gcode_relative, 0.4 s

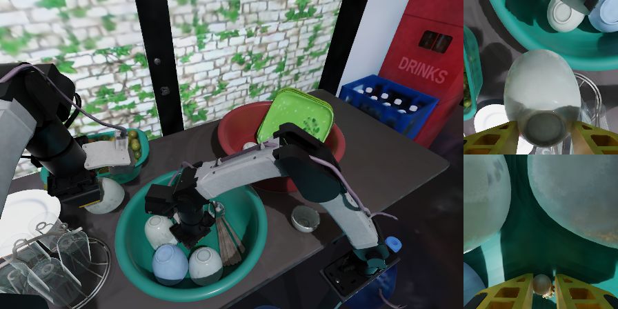R 271 40 17, 11 2 -99, 29 -96 1, 15. L 322 207 283, 23 -7 -97, -97 8 -23, 37. Camera -87 117 651, 65 -36 -67, -48 -88 0

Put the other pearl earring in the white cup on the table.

T1 G91 G1 X3.8 Y5.9 Z26.3 A1.2 B-0.7 C0.3 S10.3
T2 G91 G1 X0.0 Y0.0 Z0.0 A0.0 B0.0 C0.0 S0.0
